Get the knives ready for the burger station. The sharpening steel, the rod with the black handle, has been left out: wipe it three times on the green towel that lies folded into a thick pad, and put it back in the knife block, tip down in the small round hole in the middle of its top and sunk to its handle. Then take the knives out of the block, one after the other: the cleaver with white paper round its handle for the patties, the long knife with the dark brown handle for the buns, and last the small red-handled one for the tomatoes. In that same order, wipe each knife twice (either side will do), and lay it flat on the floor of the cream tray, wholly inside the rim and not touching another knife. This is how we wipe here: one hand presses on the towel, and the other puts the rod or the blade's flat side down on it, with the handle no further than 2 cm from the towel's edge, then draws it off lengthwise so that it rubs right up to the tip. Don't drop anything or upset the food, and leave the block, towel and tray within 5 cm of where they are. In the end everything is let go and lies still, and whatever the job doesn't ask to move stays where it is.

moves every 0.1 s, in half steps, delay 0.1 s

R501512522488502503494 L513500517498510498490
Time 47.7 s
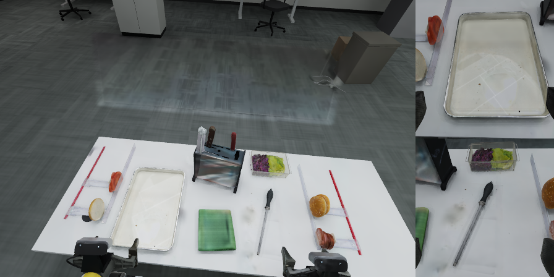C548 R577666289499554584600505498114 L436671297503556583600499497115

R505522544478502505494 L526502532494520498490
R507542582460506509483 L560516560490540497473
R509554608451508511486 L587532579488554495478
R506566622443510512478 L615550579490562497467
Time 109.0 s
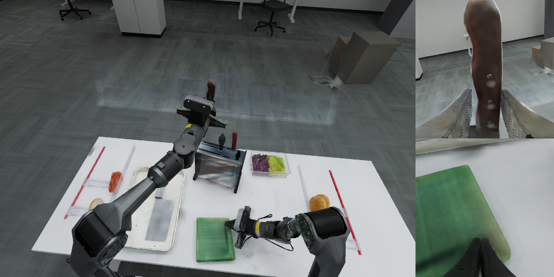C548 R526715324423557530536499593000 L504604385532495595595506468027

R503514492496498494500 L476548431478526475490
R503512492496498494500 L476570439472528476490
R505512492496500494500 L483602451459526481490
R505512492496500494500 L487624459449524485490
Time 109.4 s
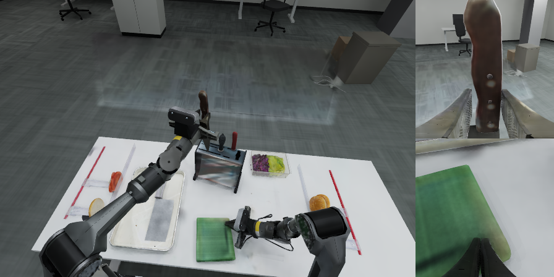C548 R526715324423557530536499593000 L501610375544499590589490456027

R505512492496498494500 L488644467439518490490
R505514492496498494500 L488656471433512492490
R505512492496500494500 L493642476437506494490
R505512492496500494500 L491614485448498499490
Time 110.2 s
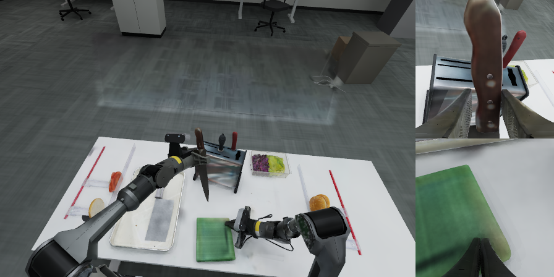C548 R526715324423557530536499593000 L498646364553546571584458464027

R505512492496500494500 L492658472427478515490
R505512492496500494500 L498648466431474516490
R505512492496498494500 L506640462433472520490
R503512492496498494500 L509634457435470522490
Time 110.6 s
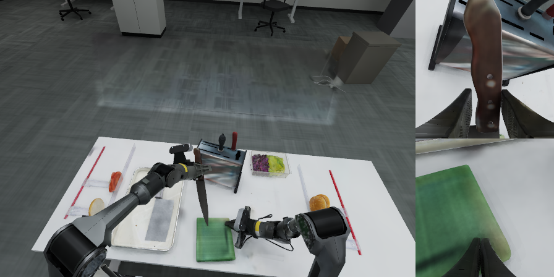C548 R526715324423557530536499593000 L498672358540577551590457495027

R503512492496500494500 L513630455438468526490
R505512492496500494500 L515630451438466528490
R505512492496498494500 L515630449440464530490
R503512492496498494500 L511628449442462532490
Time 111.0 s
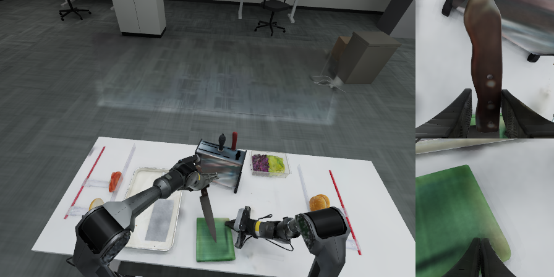C548 R526715324423557530536499593000 L502690351522594527593472523027

R505512492496500494500 L509628449444462534490
R505512492498498494500 L501606460456470529490
R503512492496498494500 L496586468463476522490
R503512492496498494500 L493552478477484515490
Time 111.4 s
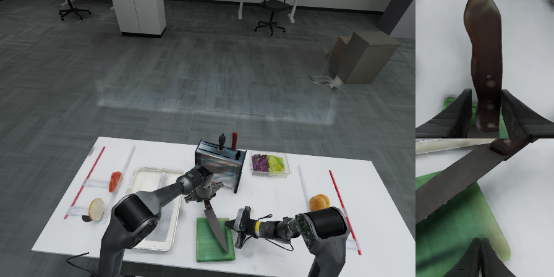C548 R526715324423557530536499593000 L504706345505600506590493542027

R505512492496500494500 L493530484487490509490
R505512492496498494500 L491520487490494507490
R505512492496498494500 L491518491492496504490
R505512492496500494500 L491518491492498504490
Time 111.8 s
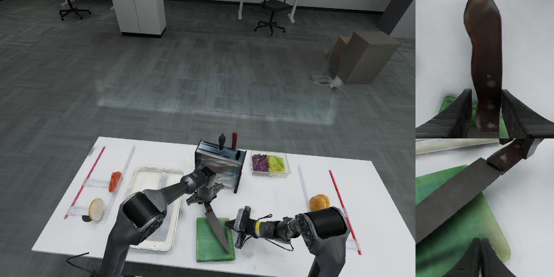C548 R526715324423557530536499593000 L504708345504600503589495545027

R505514492496498494500 L491518491494498504490
R503512492498498494500 L492514493494498504490
R505512492496500494500 L492510495
R505512492496500494500 L494508494
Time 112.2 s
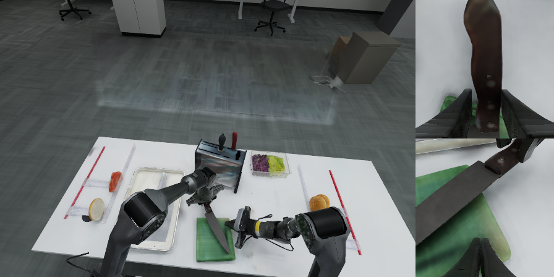C548 R526715324423557530536499593000 L504710344502600501589498546027

R503512492496498494500 L496504496
R503514492496498494500 L498502498
R505514492496498494500 L498502498
R505512492496500494500 L498502498
R503512492496500494500
R505512492496500494500
R505512492496498494500
R503514492496498494500
R503514492496498494500 L500520498
R505512492496500494500 L500540496498500498490
R505512492496500494500 L502546498
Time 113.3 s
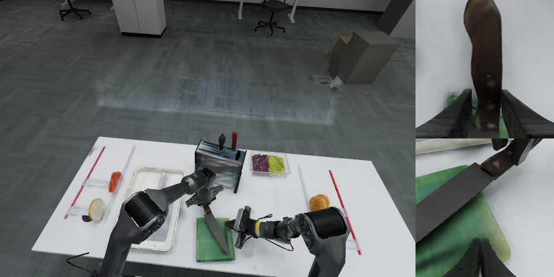C548 R526715324423557530536499593000 L503711343501600499589500546027

R503512492496500494500 L506542502
R503512492496498494500 L506524506
R503514492496498494500 L504514506
R503514492496498494500 L493508522504500500490
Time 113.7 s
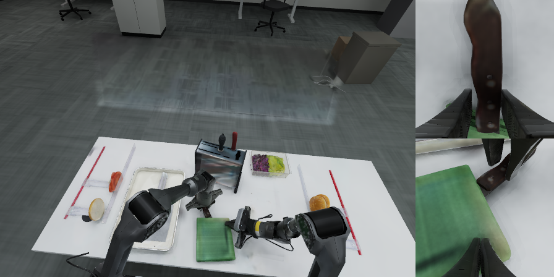C548 R526715324423557530536499593000 L503717342501600498589500547027

R505512492496498494500 L484508537506500502490
R505512492496500494500 L473502552510498503490
R503512492496500494500 L466496560512496505490
R503512492496498494500 L460484561516496507490
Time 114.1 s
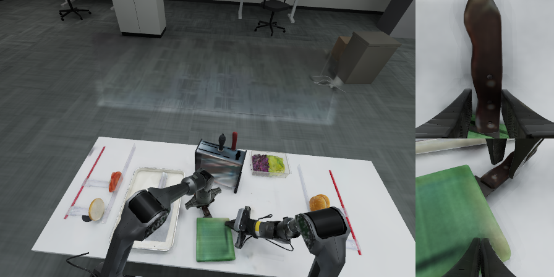C548 R526715324423557530536499593000 L501717345502600499587499549027

R503514492496498494500 L458474559521496509490
R503514492496498494500 L455470557521494511490
R505512492496498494500 L453464555523492509490
R505512492496500494500 L436468562518486507490
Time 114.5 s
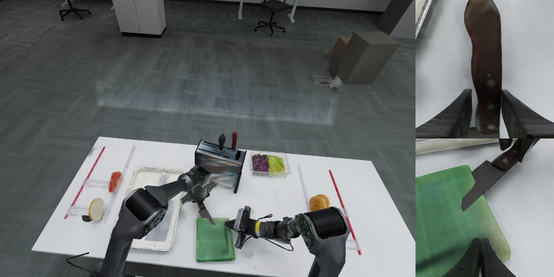C548 R526715324423557530536499593000 L495715351497600505585500552027

R505512492496500494500 L418474569516482507490
R503512492496498494500 L400482570512478507490
R503512492496498494500 L390484569512476507490
R505512492496500494500 L384486563510474505490
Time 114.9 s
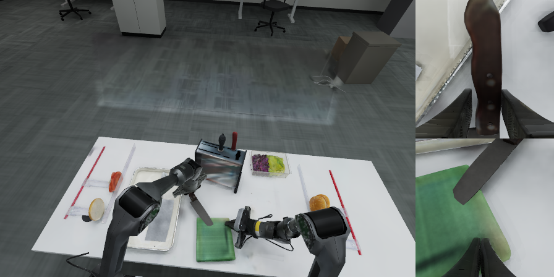C548 R526715324423557530536499593000 L484712359493599509580500561027

R505512492498498494500 L380488562510474505490
R505512492496498494500 L387490555510476505490
R503512492496498494500 L397490551510480505490
R503512492496500494500 L432484538502490496490
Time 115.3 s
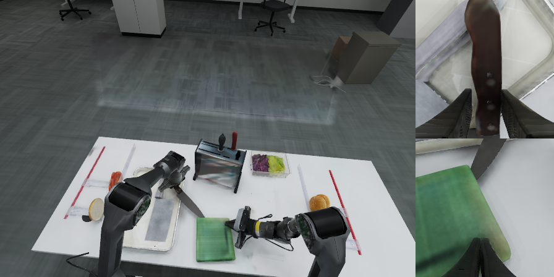C548 R526715324423557530536499593000 L464712367489599508567501574027

R505512492496498494500 L464478526493498486490
R505512492496498494500 L505480514491508483490
R505512492496500494500 L536486500491512483490
R505512492498500494500 L575492481495520488490
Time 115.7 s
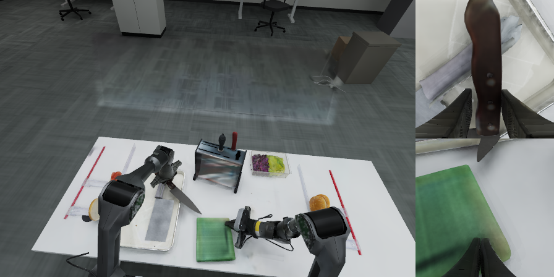C548 R526715324423557530536499593000 L460710369495600505566500575027

R503514492496498494500 L604494469498528494490
R503514492496498494500 L629494456502536498490
R503512492496498494500 L639494447504538498490
R505512492496500494500 L634492437504536498490
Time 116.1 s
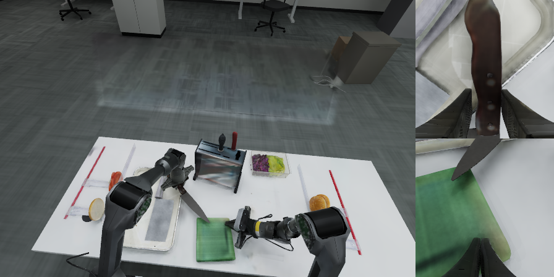C548 R526715324423557530536499593000 L476711362498600502577500564027

R505512492496500494500 L630490432504534498490
R503512492496498494500 L613490425504526498490
R503512492496498494500 L599490420506520498490
R505514492496498494500 L566510440508510499490
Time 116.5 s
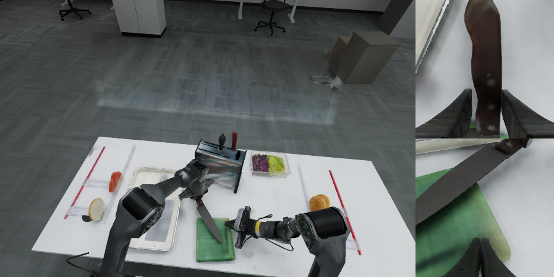C548 R526715324423557530536499593000 L496712349499600501587501550027

R503512492496498494500 L540528461510504499490
R503512492496498494500 L519534491510502499490
R505512492496500494500 L508532507510502497490
R505512492496498494500 L505522512508502498490
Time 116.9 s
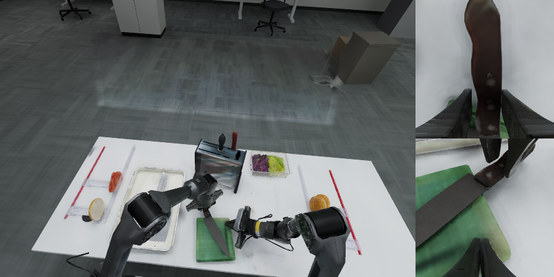C548 R526715324423557530536499593000 L503716342498600503588500547027

R503512492498498494500 L502514508
R503512492496500494500 L491506523506500502490
R505512492496498494500 L482504539508500503490
R503514492496498494500 L475500550510500503490
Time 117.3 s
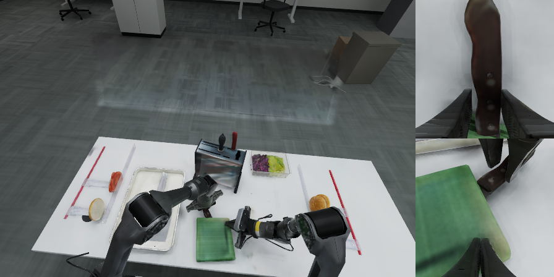C548 R526715324423557530536499593000 L503717342499600504588499548027

R503514492496498494500 L466496560512498505490
R505512492496498494500 L460486561517496509490
R505512492496500494500 L458474559521496511490
R503512492496500494500 L455470555521494511490
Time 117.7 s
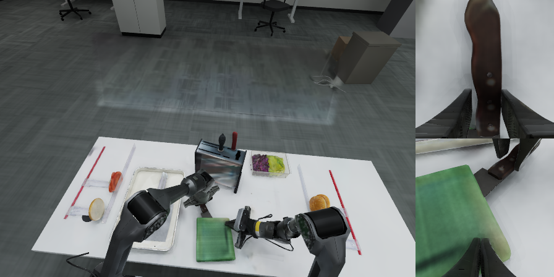C548 R526715324423557530536499593000 L499716348496600508587499550027

R503512492496498494500 L453464555521492509490
R503512492496498494500 L436466562518488507490
R503512492496498494500 L420472567516482507490
R505512492498498494500 L402480568512478505490
